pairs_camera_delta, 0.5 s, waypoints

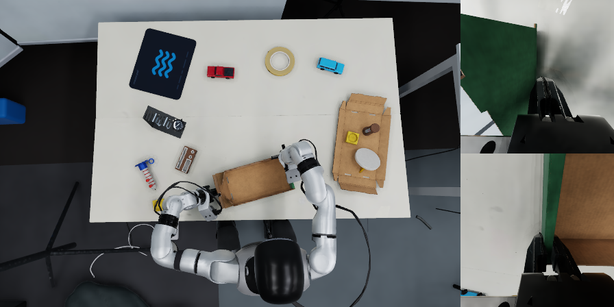R 203 23 1202, 3 11 99, -96 27 0, 9. L -42 141 1187, 59 -8 80, -75 31 58, 0. Camera 1222, 0 -11 -99

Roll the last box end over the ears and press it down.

R: position x=+0 y=+0 z=+0 rotation rx=+0.1 ry=+0.0 rz=+0.1 grip=-9 | L: position x=+29 y=-14 z=-36 rotation rx=-0.4 ry=-3.9 rz=+0.8
